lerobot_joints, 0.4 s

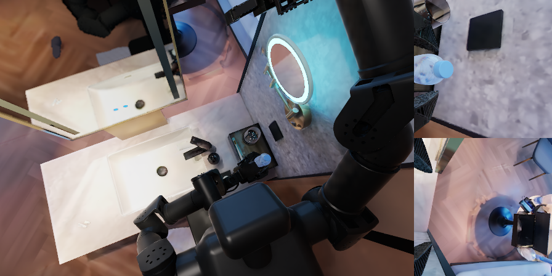R joints -152 -12 152 -39 -154 79 3, 595 -215 716, 53 11 -84, 17 -99 -3, 95. L joints -24 22 -73 -130 28 53 3, 192 -238 255, 12 -86 -50, -99 -14 0, 60. Camera 179 51 1207, 22 -8 -97, -36 -93 0
{"right_j1.pos": -152.2, "right_j2.pos": -12.2, "right_j3.pos": 151.6, "right_j4.pos": -39.3, "right_j5.pos": -153.6, "right_j6.pos": 79.3, "right_j7.pos": 2.8, "right_grip.pos": 100, "left_j1.pos": -24.3, "left_j2.pos": 22.1, "left_j3.pos": -72.8, "left_j4.pos": -130.0, "left_j5.pos": 28.5, "left_j6.pos": 52.7, "left_j7.pos": 2.5, "left_grip.pos": 64}

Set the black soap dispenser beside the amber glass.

{"right_j1.pos": -152.2, "right_j2.pos": -12.2, "right_j3.pos": 151.6, "right_j4.pos": -39.3, "right_j5.pos": -153.6, "right_j6.pos": 79.3, "right_j7.pos": 2.8, "right_grip.pos": 100, "left_j1.pos": -24.3, "left_j2.pos": 29.2, "left_j3.pos": -67.8, "left_j4.pos": -138.5, "left_j5.pos": 32.2, "left_j6.pos": 54.8, "left_j7.pos": 1.1, "left_grip.pos": 100}
